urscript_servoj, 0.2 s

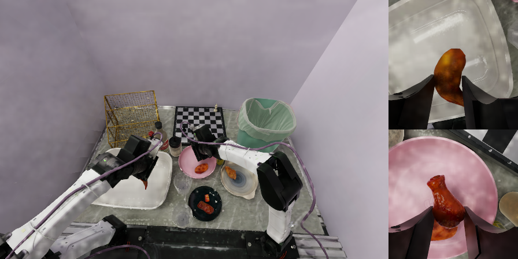R joints 39 113 81 -24 7 6, 374 -17 59, 51 26 -82, 51 -86 4, 40. L joints -29 61 57 -55 -10 2, 222 219 169, 54 -10 -83, -42 -90 -16, 37. Camera -75 20 809, 63 1 -77, 4 -100 3
servoj([0.6848, 1.9786, 1.4125, -0.4139, 0.1156, 0.1068]) # right
rq_move(136) # right
servoj([-0.4974, 1.0599, 0.9950, -0.9554, -0.1753, 0.0298]) # left
rq_move(144) # left

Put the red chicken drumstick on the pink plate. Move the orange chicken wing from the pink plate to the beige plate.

servoj([0.6944, 2.0118, 1.4126, -0.3039, 0.0433, 0.0625]) # right
rq_move(151) # right
rq_move(157) # left
